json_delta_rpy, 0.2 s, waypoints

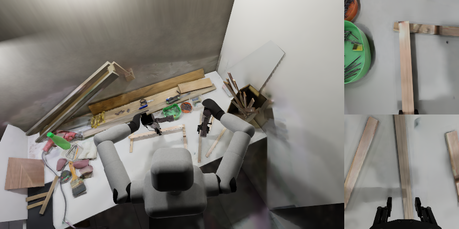R 434 -256 57, -23 7 -97, 32 95 -1, 44. L 488 68 48, 12 -26 -96, -99 -14 -8, 21. Camera -118 2 1311, 51 -3 -86, -9 -100 -2

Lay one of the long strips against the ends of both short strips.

{"right": {"position": {"x": 1.8, "y": 6.1, "z": -4.3}, "rotation": {"roll": 0.5, "pitch": 0.5, "yaw": 2.1}, "grip": 0.63}, "left": {"position": {"x": 13.5, "y": -3.3, "z": -1.2}, "rotation": {"roll": 0.6, "pitch": -1.0, "yaw": -3.0}, "grip": 0.11}}
